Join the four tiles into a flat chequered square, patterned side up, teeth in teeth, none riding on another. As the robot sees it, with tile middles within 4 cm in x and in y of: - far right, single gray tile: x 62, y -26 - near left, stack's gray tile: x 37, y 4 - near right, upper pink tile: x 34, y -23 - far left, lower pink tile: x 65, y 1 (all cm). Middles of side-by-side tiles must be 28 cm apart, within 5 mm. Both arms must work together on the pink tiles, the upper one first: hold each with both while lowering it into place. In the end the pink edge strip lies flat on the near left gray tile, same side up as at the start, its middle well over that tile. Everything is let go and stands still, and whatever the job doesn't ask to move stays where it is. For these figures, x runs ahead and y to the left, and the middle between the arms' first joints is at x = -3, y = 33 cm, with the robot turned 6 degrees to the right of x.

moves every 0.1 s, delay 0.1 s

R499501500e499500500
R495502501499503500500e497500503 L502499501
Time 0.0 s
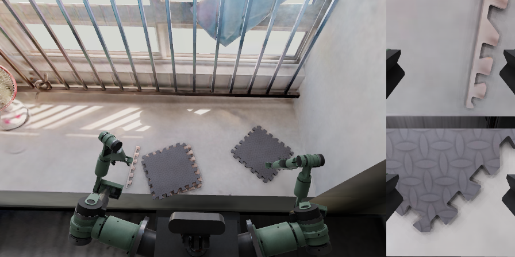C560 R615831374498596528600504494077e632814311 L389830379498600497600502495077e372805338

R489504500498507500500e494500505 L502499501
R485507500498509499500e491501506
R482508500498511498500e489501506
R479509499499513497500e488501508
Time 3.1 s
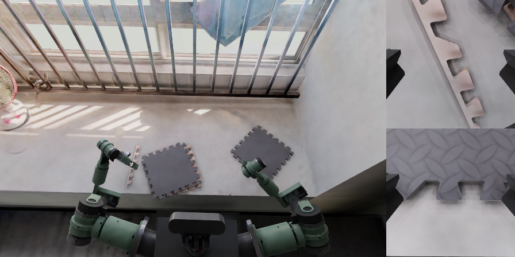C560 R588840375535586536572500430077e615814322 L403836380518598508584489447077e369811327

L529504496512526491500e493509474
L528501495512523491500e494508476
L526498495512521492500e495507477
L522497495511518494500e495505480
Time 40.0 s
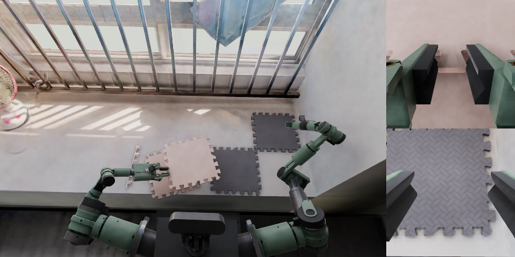C560 R643797427503584554600500494060e613790349 L463824367587547517521496402024e349811294

L567468518503507500490e514483583
L563470515503507501490e516475583
L556473513504506503490e517467579
L548478512504504504490e518462572
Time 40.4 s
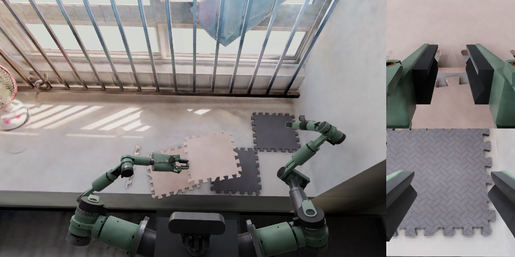C560 R643797427503584554600500494060e613790349 L490812372588547509511498401024e356804327

L541482512504503505490e517458563
L534485512505502505490e517458554
L526487513505501504490e514460544
L518491512504500504490e511465533
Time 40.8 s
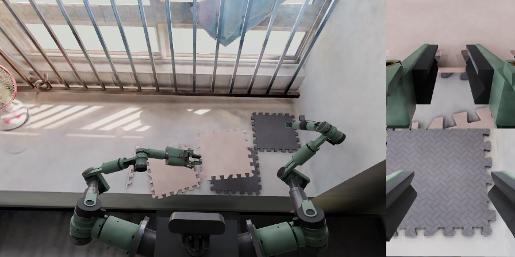C560 R643797427503584554600500494060e613790349 L507805376585552508508504400024e364788351

L512493510503500503490e509473523
L507495506e505484513
L503498503e502493505
hold
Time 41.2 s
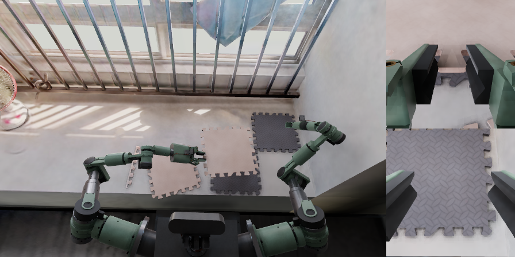C560 R643797427503584554600500494060e613790349 L511803379583555510507507401024e367778360

hold
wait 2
L504501501e503500502
L514505504498498499490e511499505
L529511507495496498490e522499509
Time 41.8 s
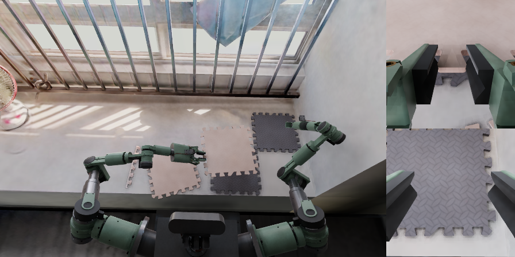C560 R643797427503584554600500494060e613790349 L512804380583555511509506401024e369778361

L543517509494496497490e534498513
L555522509494496496490e543496515
L562525507495497496490e551493515
L567527504496498496490e558490514
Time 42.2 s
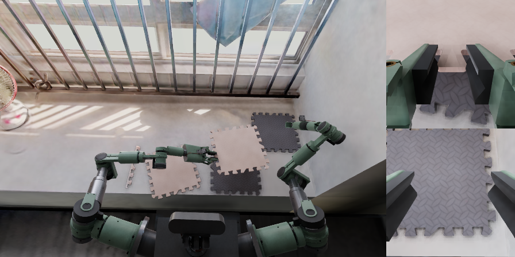C560 R643797427503584554600500494060e613790349 L531812384585552511516496401024e383776365

L569528501497499496490e563487511
L568527496499502497490e566485508
L566524491501504498490e567482503
L561520487502506499490e566481499
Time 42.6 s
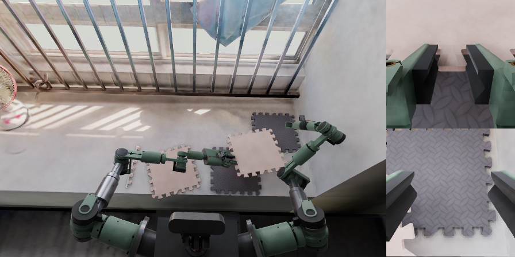C560 R643797427503584554600500494060e613790349 L559825383587549509516490402024e409771368

L554516483504509499490e562480494
L547512482504509500490e557481491
L540509482506510501490e551482488
L532506483506510502490e543485487
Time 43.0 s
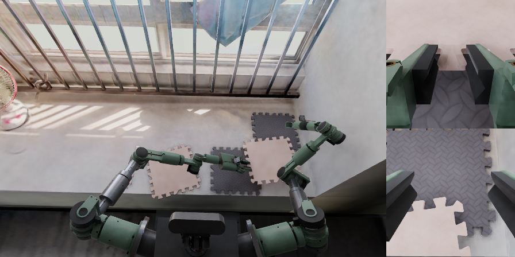C560 R643797427503584554600500494060e613790349 L580832376588548502505494400024e433763365

L524504486504508502490e535488488
L517502489504507502490e525491490
L510501493502504502490e515495494
L504501497e506498497
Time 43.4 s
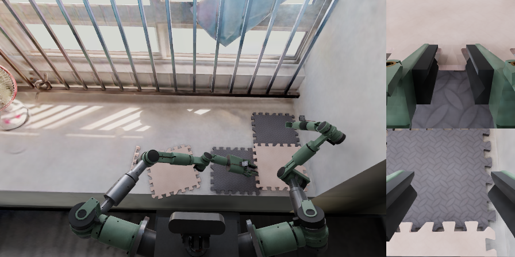C560 R643797427503584554600500494060e613790349 L589834370586550495495498400024e446759360

hold
hold
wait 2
R498500500e500502499
R495499498501501501500e503503497
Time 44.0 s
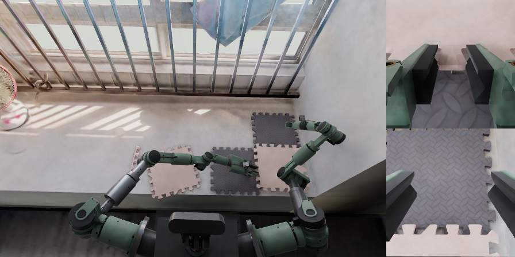C560 R643797427503584554600500494060e613790349 L590834370586551495494499400024e447758359

R490497496502501502500e506505495
R485497493501500503500e510507493
R480497489501500504500e514508491
R476499484500500505500e517510488
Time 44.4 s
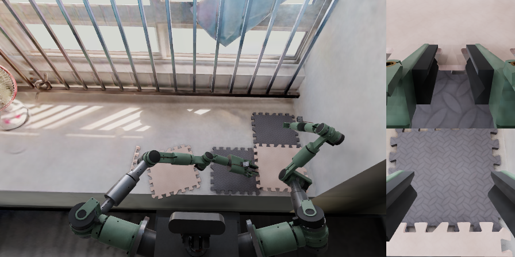C560 R637796425501583556600504492060e616793346 L590834370586551495494499400024e447758359

R472503479499499505500e519511486
R469507473497499504500e521511484
R466512465495498503500e523511482
R466518457493497503500e524511481
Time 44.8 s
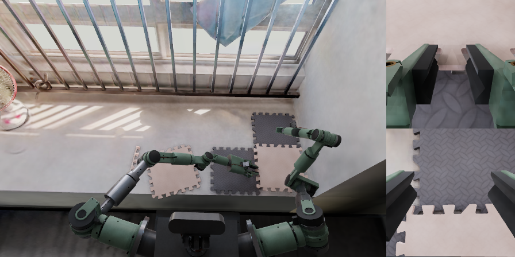C560 R624798415494584554599512492060e623797340 L590834370586551495494499400024e447758359

R468524450491497502500e525511479
R472529443489496501500e525510479
R477531437487496499500e525508478
R484533432485497498500e524506479
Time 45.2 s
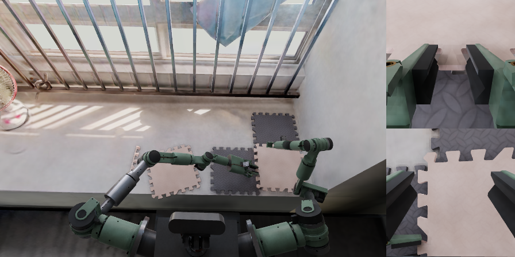C560 R609808394488590541599515494060e633801331 L590834370586551495494500400024e447758359

R491532430484497496500e523505479
R497530430484498495500e522504480
R503527433486498494500e521503480
R508523438487498494500e519502481
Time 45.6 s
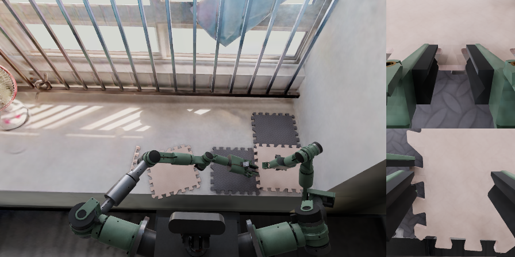C560 R605821365492598519599510493060e642803323 L590834370586551495494499400024e447758359

R510518446488498494500e515501485
R510512456490498495500e512500488
R509508467493499496500e509500491
R506505481496500497500e505500495
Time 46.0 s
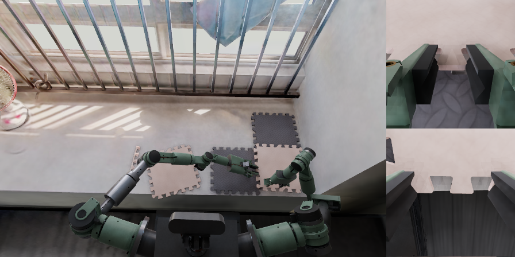C560 R607828344498600503600502494060e648804317 L590834370586551495494499400024e447758359

R502502493e502500498
hold
hold
hold
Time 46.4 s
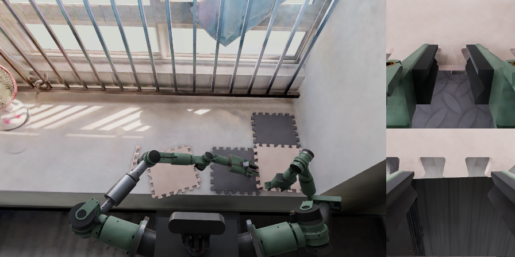C560 R608829340500600500600500494060e649804316 L590834370586551495494499400024e447758359

hold
R501502500500500500475
R501504500500500500474
R502504500500500501481e519491496
R501503500e523487497
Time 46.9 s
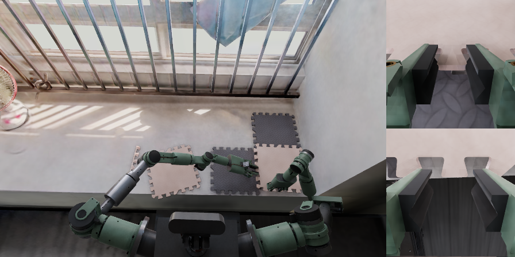C560 R609830340500600501600500494032e650803315 L590834370586551495494499400024e447758359

R503503500500500500506
R502503500
R501503500e515489500
R500502500e517487501
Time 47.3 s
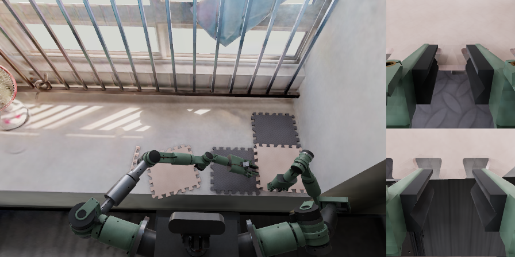C560 R609831340499600500600501494033e656800313 L590834370586551495494500400024e447758359

R502501500
R501501501
R500502500
R500502500e511491501
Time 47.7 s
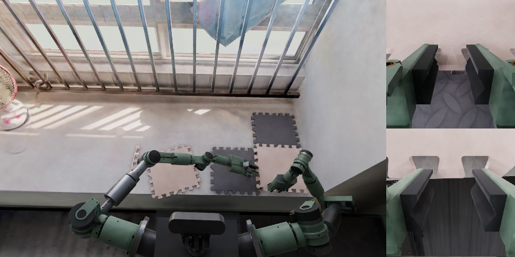C560 R610832340500600500600500494033e661797312 L590834370586551495494500400024e447758359

R500502499e513489501
R501502500
R501503500
R500503500
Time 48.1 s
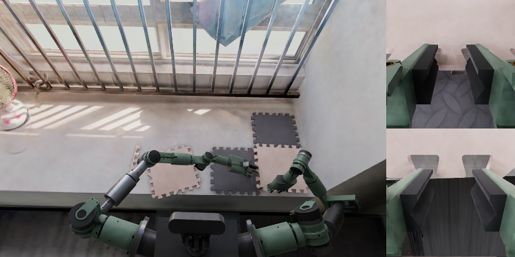C560 R609833340500600500600500494033e664795312 L590834370586551495494500400024e447758359

R500502500
R500502500e505495501
Re505495502
hold
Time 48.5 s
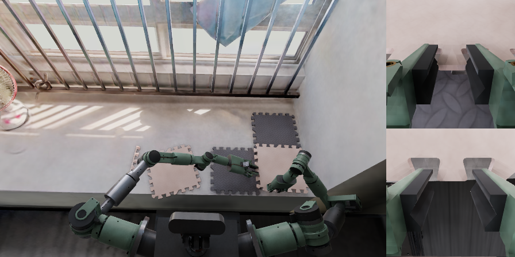C560 R609834340500600500600500494033e665794312 L590834370586551495494500400024e447758359

hold
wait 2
R499501501499500501500
R499504501
R501506500
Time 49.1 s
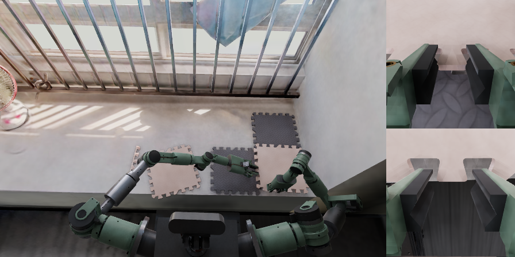C560 R609834340499600500600501494033e665794311 L590834370586551495494500400024e447758359

R501505499
R500504500
R500502500
R500501500
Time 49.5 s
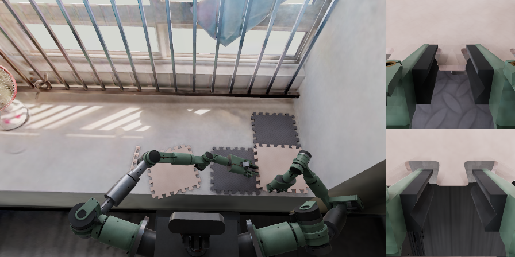C560 R609836340499600500600501494033e666794310 L590834370586551495494500400024e447758359

R500501500500500500467
R500501500500500500467
R500500500500500500478
R500500500500500500482
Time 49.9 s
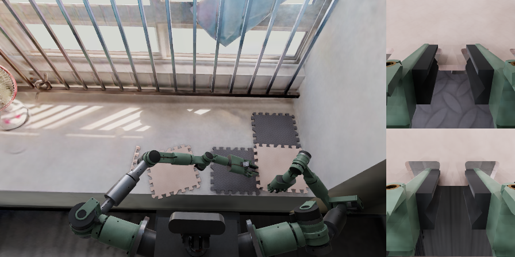C560 R609836340498600500600502494020e666794310 L590834370586551495494500400024e447758359

R500500500500500500482
R500500500500500500482
R502503499 L501502498
R503505498 L503505497
R504505497500500499490 L503506498
R504505497 L503506497500499499490
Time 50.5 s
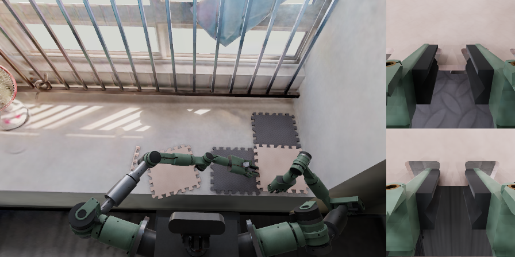C560 R610837340498600500600502494020e667794308 L590835370586551495494500400024e448759359

R503505498 L503505497
R503504498 L502504497
R503503498 L502504498
R503503498500500500490 L502503499
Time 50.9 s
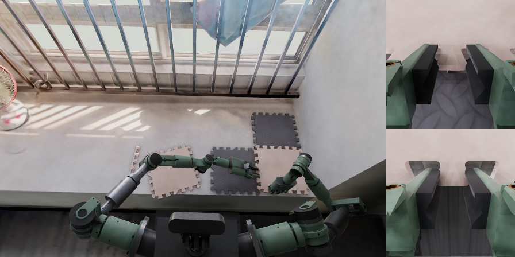C560 R611839339499600500600501495020e668794306 L591837368586550496495500400024e449762357

R502503499 L502503499
R502503499 L502503499
R502502499500499499490 L501503499
R502502499 L501502498
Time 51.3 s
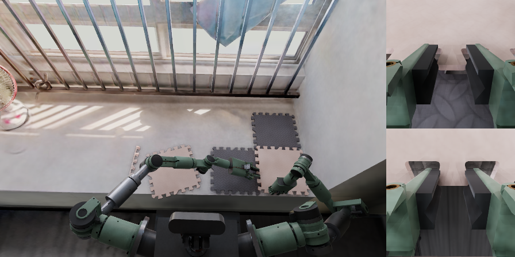C560 R612840338499600500600501494020e669793304 L592838368586550496495500400024e450763356

R501502499 L501502498
R501502499 L501502499
R501502499 L501502499
R502502499 L501502499
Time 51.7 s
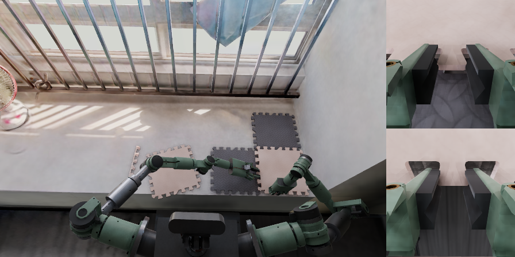C560 R612841338500600500600500495020e670793303 L592839368586550496495500400024e450764355

R502502499 L501502499
R502502499 L501502499
R501502499 L501502499
R501502499 L501502498
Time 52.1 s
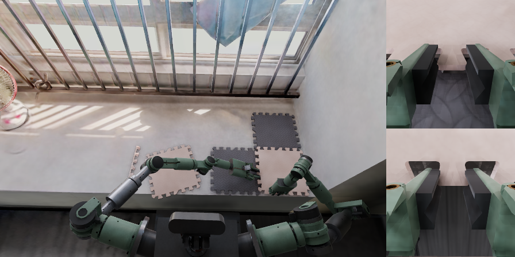C560 R613842338499600500600501495020e670793302 L593840367586550496495500400024e451765354

R502502499 L502502499500500499490
R502502499 L501502499
L500502499
L500501500
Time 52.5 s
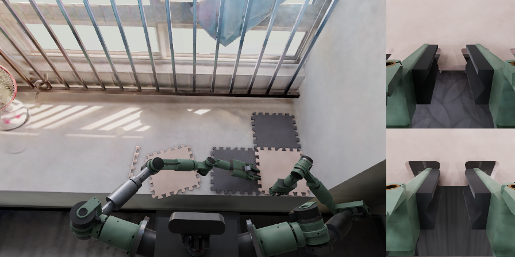C560 R613843337499600500600501495020e671793301 L593841367587550496495500400024e451766353

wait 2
L500501499
R501501499
L500501499500500499490
L500502499
R500500500499500500490 L500502499498500500490
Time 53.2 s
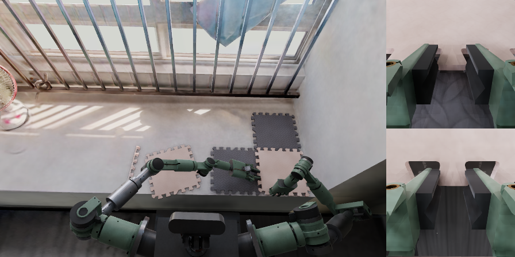C560 R613843337499600500600501495020e671793300 L593841366587549496495500400024e451767353

R500501500498500500490 L500502500
L500502500499500501490
hold
hold
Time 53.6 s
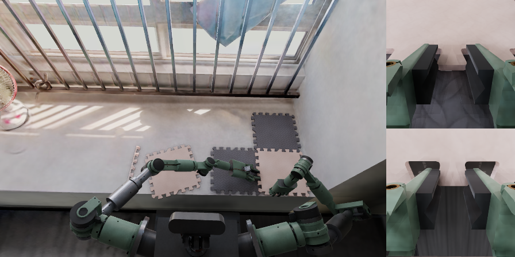C560 R613843337499600498600501495020e671793301 L593842366587549495495498400024e451767352

hold
hold
L500500500500500500514
L500500500500500500511
L500500500500500500510
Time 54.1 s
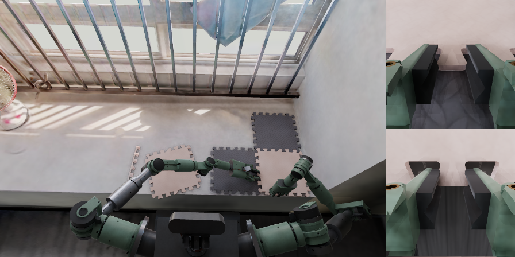C560 R613843337499600498600500495020e671793301 L593842366587550495495497400027e452767352

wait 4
R500501500
R500502500
R500502500
R499502501501500500490
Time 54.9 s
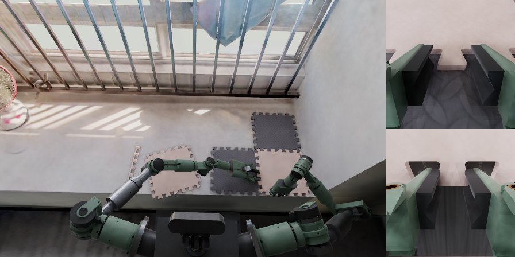C560 R614844337500600498600500496020e671793301 L593842366587549494495497400033e452767352

R499502501502500499490
R500503500
R500503500
R500503500
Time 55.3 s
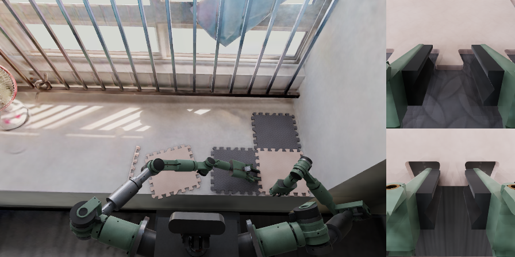C560 R614845337501600500600499495020e671793300 L593842366587549494495497400033e452767352

R499502500
R499502500501500500490
hold
hold
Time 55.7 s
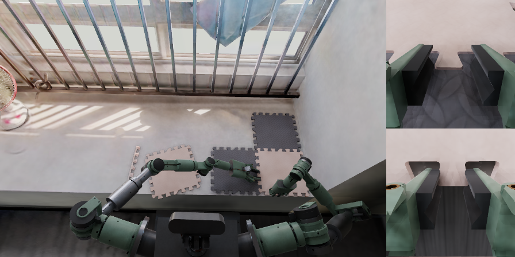C560 R614845337501600500600499495020e671793300 L593842366587549494495497400033e452767352

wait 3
R500501500500500500516
R500501500500500500516
R500500500500500500515
R500500500500500500506
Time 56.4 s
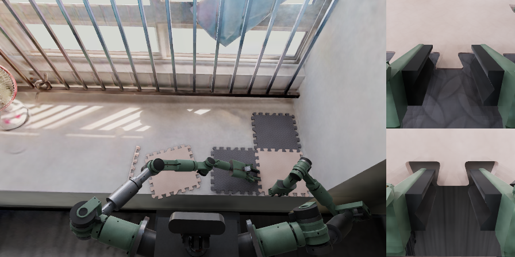C560 R614846337501600500600499495031e671793299 L593842366587549494495497400033e452767352

hold
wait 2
R501495501 L499496503
R502489502 L498492505
R498484503500502501500 L495486503
